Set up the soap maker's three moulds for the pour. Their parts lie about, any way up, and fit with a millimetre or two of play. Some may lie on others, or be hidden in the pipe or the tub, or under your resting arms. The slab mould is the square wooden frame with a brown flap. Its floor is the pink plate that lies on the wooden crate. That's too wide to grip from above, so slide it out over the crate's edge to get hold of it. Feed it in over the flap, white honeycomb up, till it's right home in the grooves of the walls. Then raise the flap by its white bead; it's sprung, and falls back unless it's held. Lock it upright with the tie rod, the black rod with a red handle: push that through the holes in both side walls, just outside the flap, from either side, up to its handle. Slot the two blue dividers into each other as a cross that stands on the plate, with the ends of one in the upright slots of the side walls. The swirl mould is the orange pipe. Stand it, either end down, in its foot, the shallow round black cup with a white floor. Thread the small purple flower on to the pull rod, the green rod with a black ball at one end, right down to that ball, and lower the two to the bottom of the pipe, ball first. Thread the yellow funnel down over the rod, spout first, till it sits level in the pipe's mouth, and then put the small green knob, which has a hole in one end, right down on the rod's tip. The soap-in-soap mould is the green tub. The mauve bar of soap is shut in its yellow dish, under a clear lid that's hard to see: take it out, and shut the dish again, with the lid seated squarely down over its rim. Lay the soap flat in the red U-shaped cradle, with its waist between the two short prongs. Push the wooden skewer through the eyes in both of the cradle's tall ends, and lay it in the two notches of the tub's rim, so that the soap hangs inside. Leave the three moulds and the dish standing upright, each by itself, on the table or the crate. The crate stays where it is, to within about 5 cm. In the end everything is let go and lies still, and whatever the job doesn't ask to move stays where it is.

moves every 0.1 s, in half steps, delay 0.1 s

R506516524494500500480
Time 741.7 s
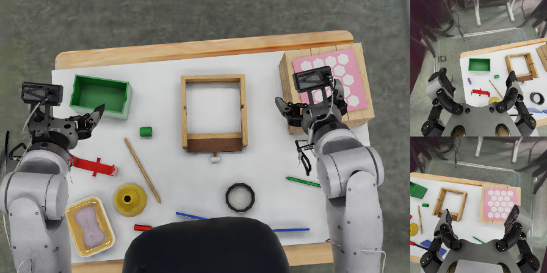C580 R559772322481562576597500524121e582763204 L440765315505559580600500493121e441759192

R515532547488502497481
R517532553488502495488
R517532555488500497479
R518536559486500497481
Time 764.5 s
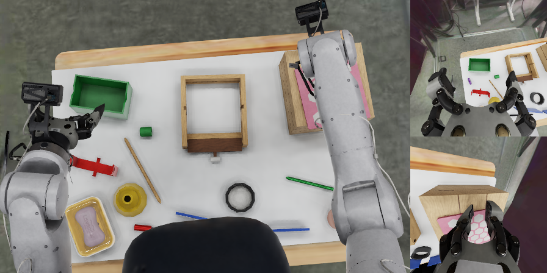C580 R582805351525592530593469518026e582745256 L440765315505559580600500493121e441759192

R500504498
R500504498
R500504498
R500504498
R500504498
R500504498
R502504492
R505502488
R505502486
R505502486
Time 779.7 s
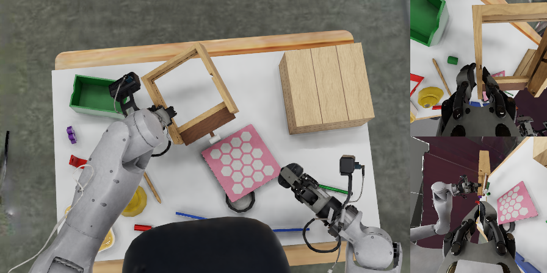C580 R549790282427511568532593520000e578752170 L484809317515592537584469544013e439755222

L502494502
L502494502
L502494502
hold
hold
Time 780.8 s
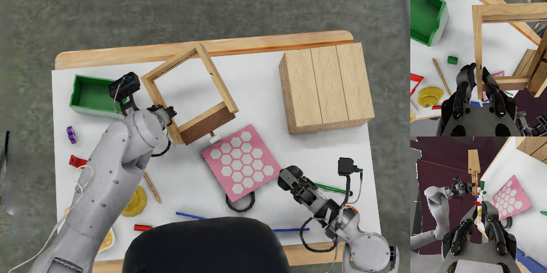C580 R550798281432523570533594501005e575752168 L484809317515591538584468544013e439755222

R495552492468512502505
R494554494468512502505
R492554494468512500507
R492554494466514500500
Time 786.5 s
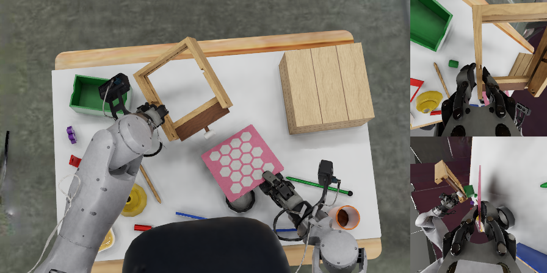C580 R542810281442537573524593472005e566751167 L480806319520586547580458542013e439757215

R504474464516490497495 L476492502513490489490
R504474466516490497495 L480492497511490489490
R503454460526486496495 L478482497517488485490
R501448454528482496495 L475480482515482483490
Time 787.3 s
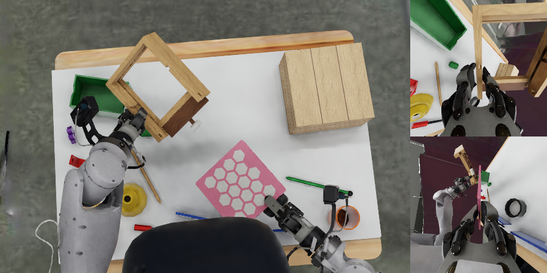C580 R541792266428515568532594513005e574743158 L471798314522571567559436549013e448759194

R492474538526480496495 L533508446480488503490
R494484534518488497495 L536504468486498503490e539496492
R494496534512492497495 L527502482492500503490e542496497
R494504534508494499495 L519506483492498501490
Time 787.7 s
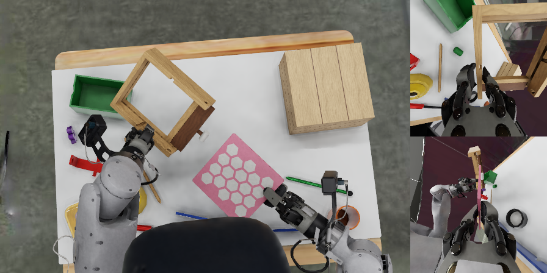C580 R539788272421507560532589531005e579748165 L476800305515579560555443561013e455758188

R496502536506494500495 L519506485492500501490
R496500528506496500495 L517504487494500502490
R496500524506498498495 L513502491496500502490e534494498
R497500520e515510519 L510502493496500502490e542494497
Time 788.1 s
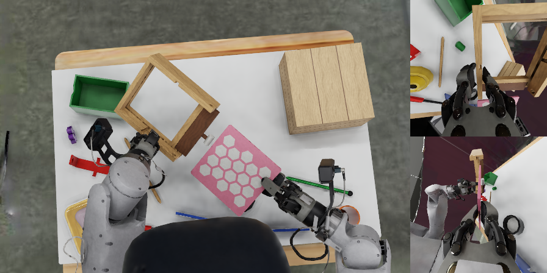C580 R538789277419506558532588535005e581752170 L478801302513582556556447564013e458758188

R497498520504498500495e519508519 L510504493
R497500516 L508504493496500502490
R499502516502498500495 L511504491
R499500516504498500495 L512502495496502502490
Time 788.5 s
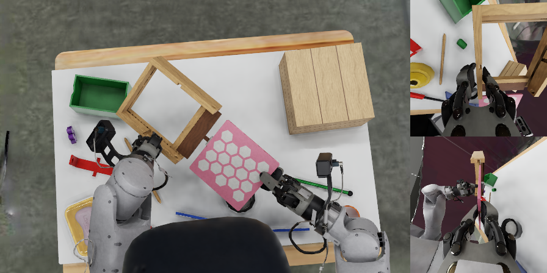C580 R538789280418505557532587537005e582753173 L479801301512583554556450566013e462757188

R499500512 L508504495
R500498506 L506502498
hold
hold
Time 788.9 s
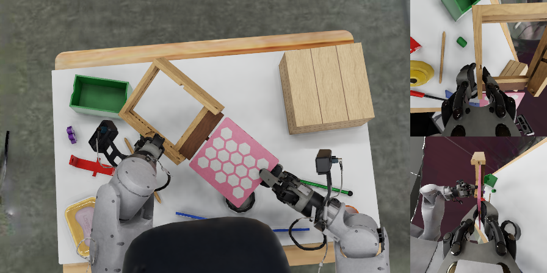C580 R538789281418504557531587538005e583754174 L480801300511584553556451566013e462758188

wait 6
R496498504
R492498507498498502495
R490498507
R492500507
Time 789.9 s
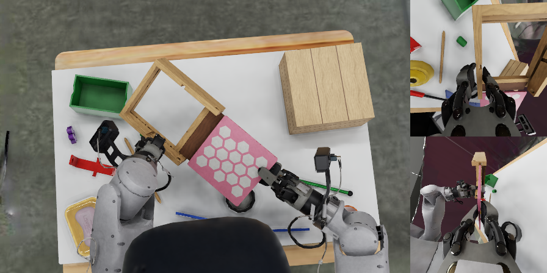C580 R537789282417504556530587538005e583755175 L480801300511584553557451566013e462758188

R489500509
R492500507
R492500507
R491500509
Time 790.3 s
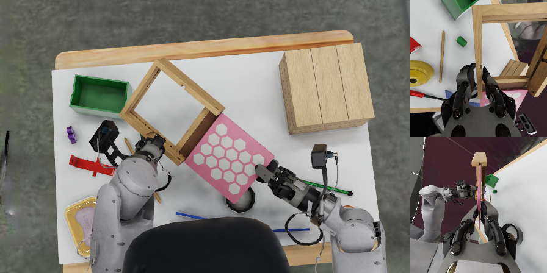C580 R535789283417504556530587539005e582755176 L480801300511584553557451566013e462758188

R491498509
R491498509e506500504
R489500509e508502504
R492502507
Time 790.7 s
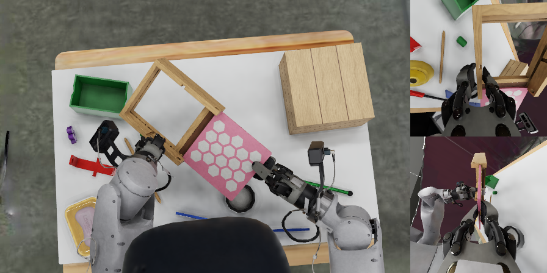C580 R533789285417504556530587538005e582756178 L480801300511584553557451566013e462758188

R492500507
R491500509
R492500507
R491500509
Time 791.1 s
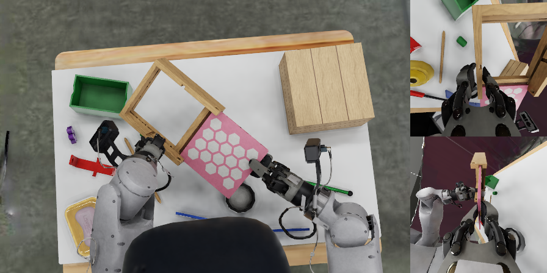C580 R532789286417504556530587539005e582757179 L480802300511584553557451566013e462758188

R489500509
R492500507
R496500504
hold
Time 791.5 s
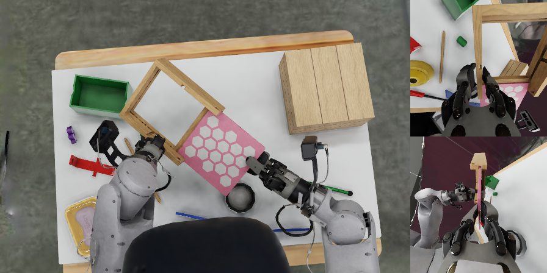C580 R530789288417504556530587539005e581757180 L480802300511584553557451566013e462758188

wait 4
R485500513
R472500524
R466498528
R466498528
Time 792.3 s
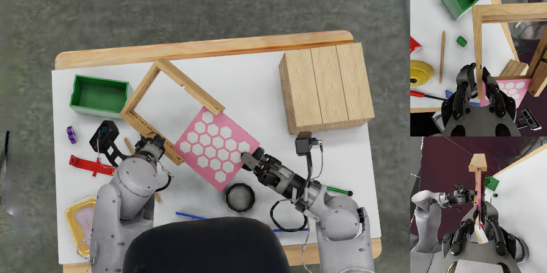C580 R527789291417504556531587538005e579758182 L480802300511584553557451566013e462758188

R470498526
R475498522
R479498519
R487498511
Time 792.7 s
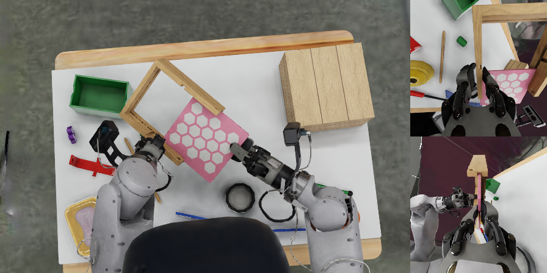C580 R521790295417504556530587538005e576760186 L480802300511584553557451566013e462758188

R492498507
R489498509
R489498509
R489498509
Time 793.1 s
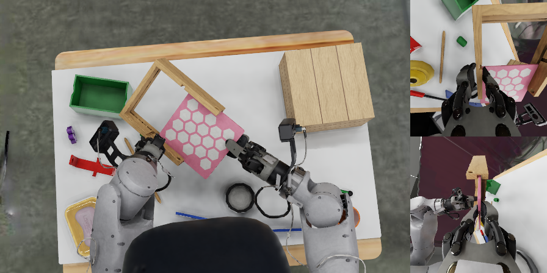C580 R519789298417504556530587538005e574761188 L480802300511584553557451566013e462758188

R489500509
R489498509
R494498506
R498500502498500502516
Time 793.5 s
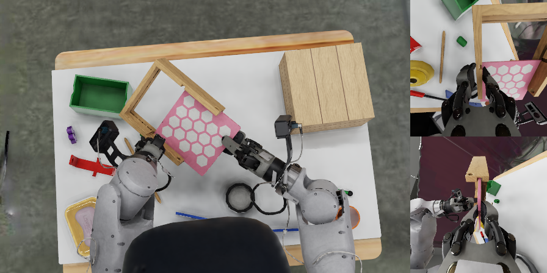C580 R517789299417504556530587538005e573761190 L480802300511584553557451566013e462758188

R498500500498500500516
R498500500500498500512
Re510500503
hold
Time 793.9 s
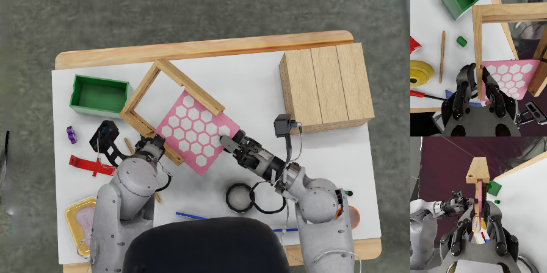C580 R517789299417504556529588538020e573762190 L480802300511584553557451566013e462758188

hold
hold
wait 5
R523496479494500496500
R545490461488498493500
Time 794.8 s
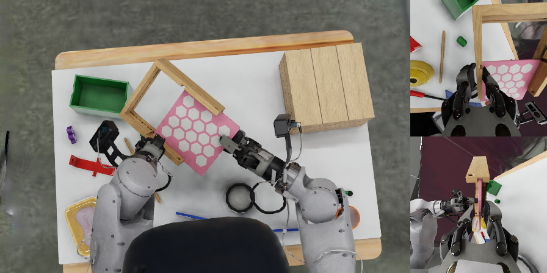C580 R517789299417505555530588537020e575761190 L480802300511584553557451566013e462758188

R542492463491498491500
R517492479493498492520
R499488486490498493520
R487480485483502485512
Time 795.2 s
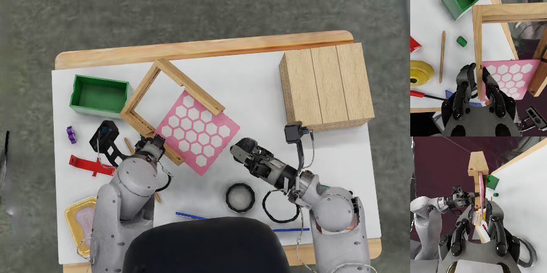C580 R523787293417513554534589531033e579759184 L480802300511584553557451566013e462758188

R477476479475504476500
R471470482483506481521
R475476488491508485520
R478484493495510490540
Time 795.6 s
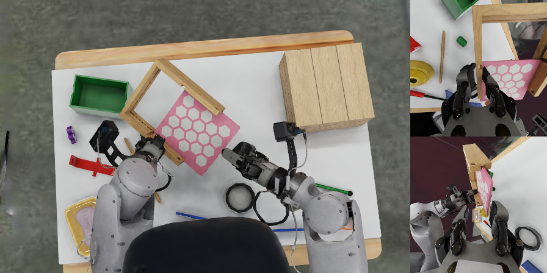C580 R519784291423533554548586516053e577757179 L480802300511584553557451566013e462758188

R480486495497508492531
R476488494493512488529
R472486496493518484515
R476484494497510492507
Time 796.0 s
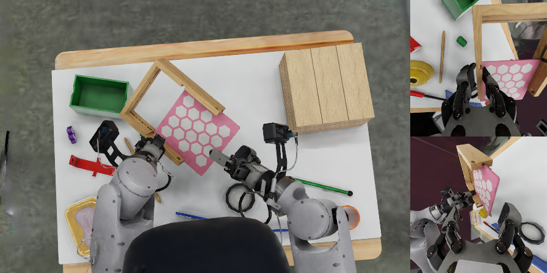C580 R515782290434545560560580505098e572756176 L480802300511584553557451566013e462758188

R478490497500510496500
R482500501502516492500
R474498498502514494500
R480500499500512496500
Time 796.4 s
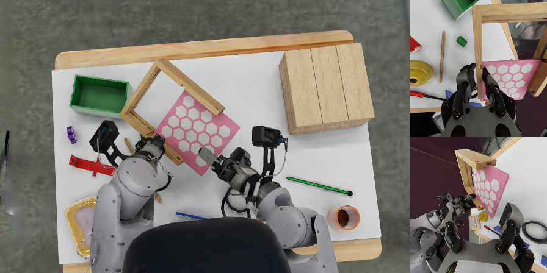C580 R511782291442548566564577500099e568755173 L480802300511584553557451566013e462758188

R486498499500508498500
R488500499502508498520
R490502503504512498520
R486506501502512498512
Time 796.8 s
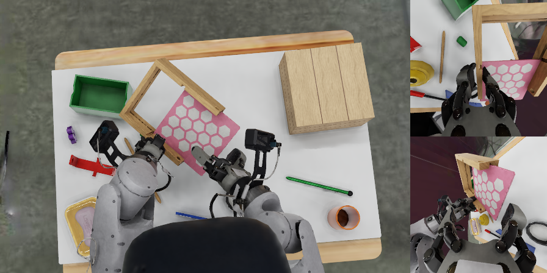C580 R509781291448547571565576497112e564754171 L480802300511584553557451566013e462758188

R488506499502508498500
R492502499
hold
hold
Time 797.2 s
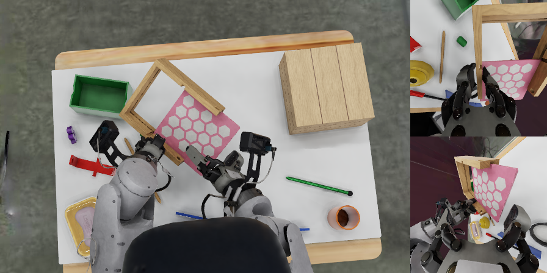C580 R508782292452547574566575495118e562752170 L480802300511584553557451566013e462758188

hold
R494502504
R488502507502500498500
R485500511
R483500513
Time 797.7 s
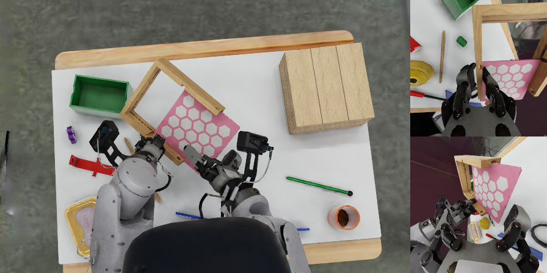C580 R506783292452547574567575496118e561753171 L480802300511584553557451566013e462758188

R475500522
R466498532e493520540
R460494538e493522548
R474494524e506518534 Le502500500
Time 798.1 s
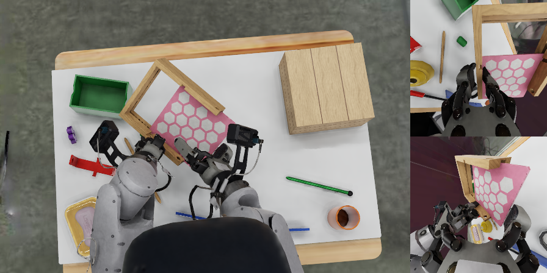C580 R501783297453547574567574495119e559755176 L480802300511584553557451566013e462758188

R477494523
R483498517
R477496521
R477498523
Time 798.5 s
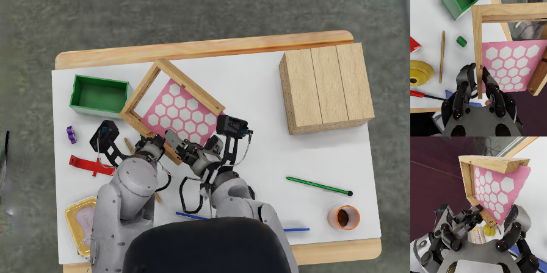C580 R496783301452547574567574496119e558758182 L480802300511584553557451566013e462758188

R477496521e502512530
R481496517e508512529
R489496509
R491498509
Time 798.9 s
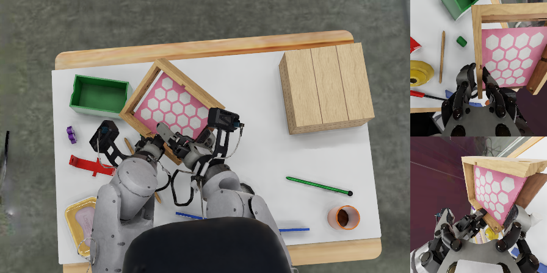C580 R492783304452547574566575496119e557760187 L480802300511584553557451566013e462758188

R491498509
R489498511
R491496509e509506515
R491498509e511506517
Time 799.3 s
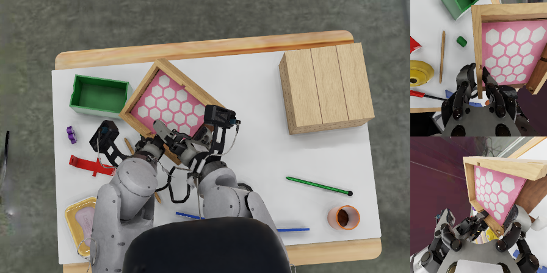C580 R491783305452547574566575496119e557760189 L480802300511584553557451566013e462758188

R491498509
R494498508
R498498504
R500496502
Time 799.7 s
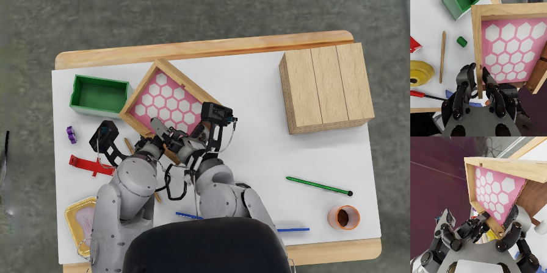C580 R489783307452547574567574496119e558761191 L480802300511584553557451566013e462758188

R500496502
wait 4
R519488481500498502500 L511510511502508498490
R539478460498498504500 L521520519506514496490
R549480447494498504500 L519528523506516498490
R534494466494500502500 L505518514502508500490
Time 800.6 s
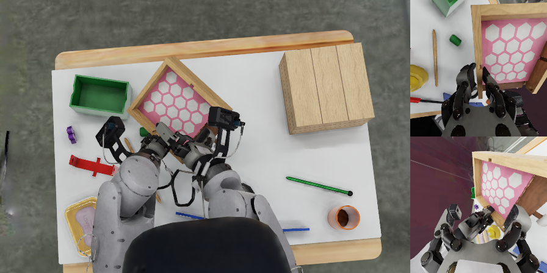C580 R494778301450546573565576496119e562760187 L485805303519582554561447559013e462758190

R536486472498498498500 L503514512502510500490
R544476465498496496500 L505516514504516500490
R553470461500496494500 L505520514504516502490
R563486480503488486500 L507520516504518504490
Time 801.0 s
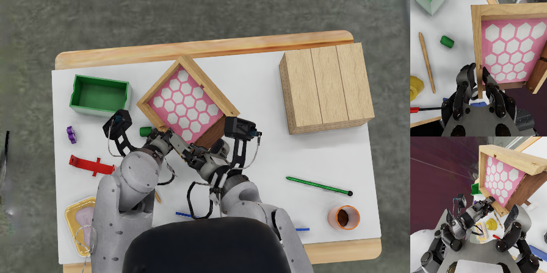C580 R501773296449547572565576497119e568759182 L487807305524581554566446552013e460758192

R574500497503478478500 L509520519504522504490
R560502508505484482500 L505514514504516502490
R559500512507484480500 L503514512502516504490
R566504506504478476500 L507516514502522506490
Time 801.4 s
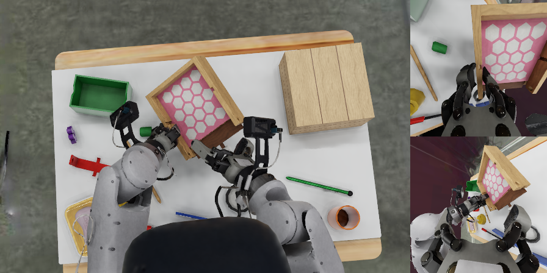C580 R512772294446551566573568508119e580759184 L490810308530580552573446541013e456759196

R558502510505486482500 L503510512502516506490
R556500510505486482500 L503510512501516508490
R566504506505478478500 L507516514501522510490
R555500512505486482500 L501512512501516508490
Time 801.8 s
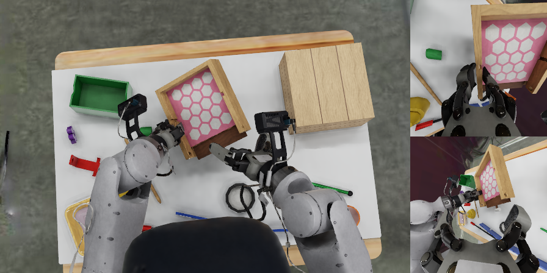C580 R525773295443557559580556523119e592758190 L493813310535581547582449527013e453759202

R559504512505486482500 L501510512499514510490
R566504508505478478500 L505514512499520514490
R560506510503488480500 L503508514501514510490
R558504510503486482500 L501510514499512512490
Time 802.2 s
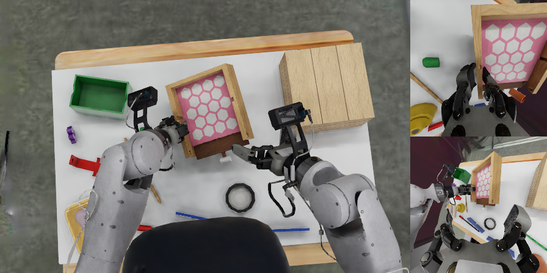C580 R535773297444562555583544534119e602755194 L495815312535583543587454518013e450759209

R566504506503478478500 L505514512497518516490
R559504512505486482500e529486514 L503508512499514512490e484494535
R558504510505486482500e529484514 L501506514499512514490
R568506506503480478500 L503512514497514518490
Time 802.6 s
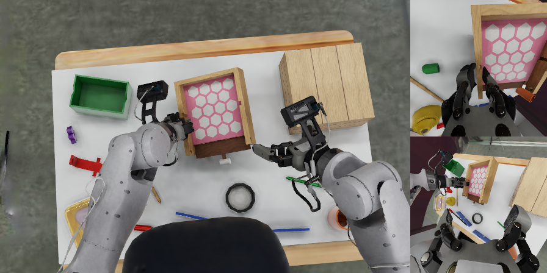C580 R544773298444566550582534545119e609751197 L497817313532587539592462510013e449758214

R556504510503486482500 L505506512497510512490
R557502512503486482500 L505506512497510514490
R568504506503478478500 L505512512495512522490
R558502510503488482500 L505506510497508516490
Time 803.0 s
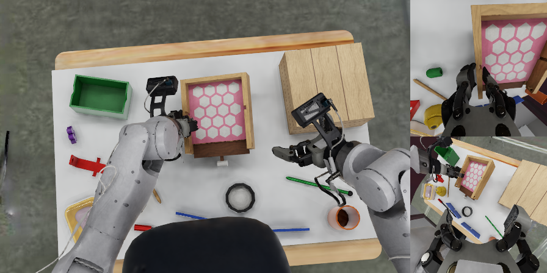C580 R557773299447573543577521560119e617746201 L498820314523592532597475501013e449755222

R554502509503488484500 L505504512497506514490
R554504505503482482500e543458513 L501510510495506518490
R558504510503486482500e545454513 L505506512497506516490
R536502504503492488500 L503500510499502508490
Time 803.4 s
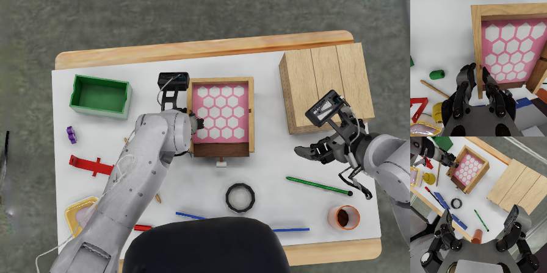C580 R566773301451577540572511568119e623740203 L500821316515595529599485497013e452753228

R530504502501494490500 L499502508498502508490
R528504500501492490500 L498504506497502510490
R530504502501494492500 L499502508499502508490
R526502502500496494500 L500502506500502506490
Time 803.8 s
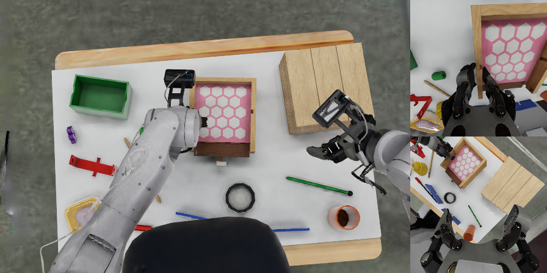C580 R571773301453579539569505572119e627736204 L500822317511596527599490495013e454751232

R522504501500496494500e518476503 L500502506498502506490
R518504501500496494500e518476503 L500500506
R518506499500496494500 L499500508500502506490
R516506497500496494500 L498502506500502506490
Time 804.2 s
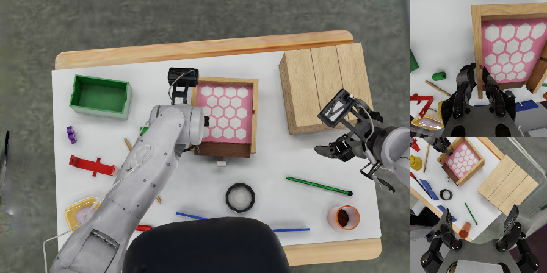C580 R574773302455581538567502574119e629733205 L501823317508596525600494493013e455750234

R518504499500496494500 L500500506500500504490e495492516
R512502501 L496500506e493494512
R508502501 L492500507
R504502500 L492500505
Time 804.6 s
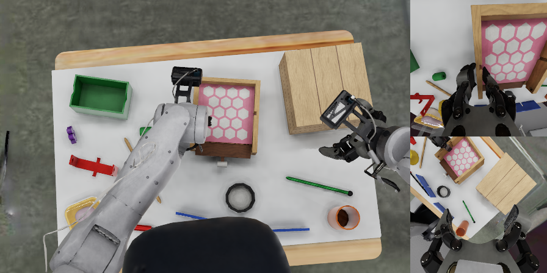C580 R576774302456581538565500576119e630732205 L502823317507597525600495492013e455749235

L492500505
L496500504
L496500502
hold
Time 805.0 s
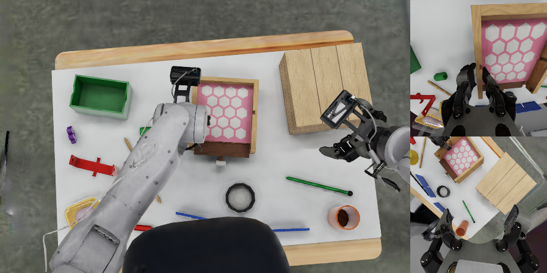C580 R576774302456582538565500576119e630732205 L501823317506597525600495493013e455749235

hold
hold
hold
L500508502
L500516500
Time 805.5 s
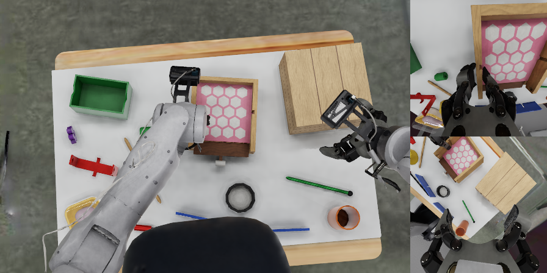C580 R576774302456582538565500576119e630732205 L500823318506597525600495493013e455749235

L500520498
L502516498
L500516498
L502510498
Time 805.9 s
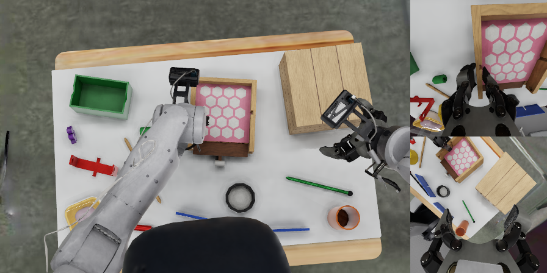C580 R576774302456582538565500576119e630732205 L500826318506597525600495493013e455749236

L502510498
L504512498
L502510498498502500516
L502502498498502500516
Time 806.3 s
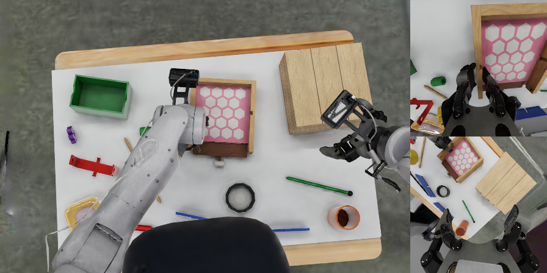C580 R576774302456582538565500576119e630732205 L500828318506597525600495493015e456749236

L502500498500500500513
L500504494
L498506494
L498506496
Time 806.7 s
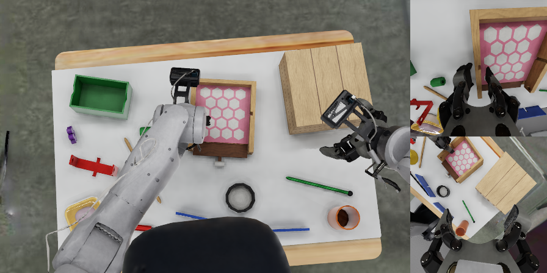C580 R576774302456582538565500576119e630732205 L501828318507596526600495493028e456749236

L498504496
L500502496
hold
hold
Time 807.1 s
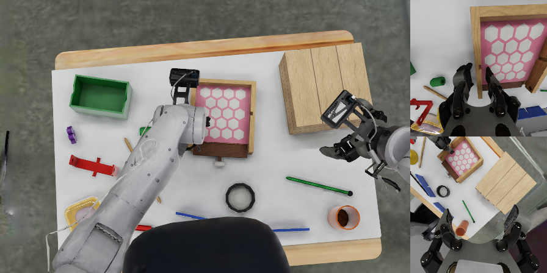C580 R576774302456582538565500576119e630732205 L500828318506597525600495493028e456749236

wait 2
L498478494
L495456490
L494444494
L494444494
L498466498
